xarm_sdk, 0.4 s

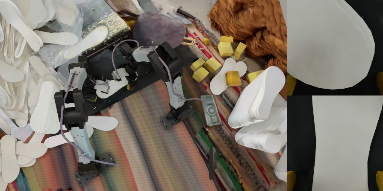R 334 -110 14, -2 52 -85, 100 1 -1, 94. L 367 46 13, -13 -12 -98, -70 72 0, 93. Camera -113 43 1023, 29 -19 -94, -54 -84 0
right.set_servo_cartesian([334.1, -109.9, 13.6, -179.2, -31.3, 90.2])
right.set_gripper_position(850)
left.set_servo_cartesian([366.9, 46.1, 12.8, 180.0, -10.3, -135.8])
left.set_gripper_position(845)

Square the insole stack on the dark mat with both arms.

right.set_servo_cartesian([327.1, -110.0, 14.6, -178.6, -30.0, 90.0])
left.set_servo_cartesian([347.0, 43.4, 14.8, 178.4, -10.5, -136.7])
left.set_gripper_position(850)
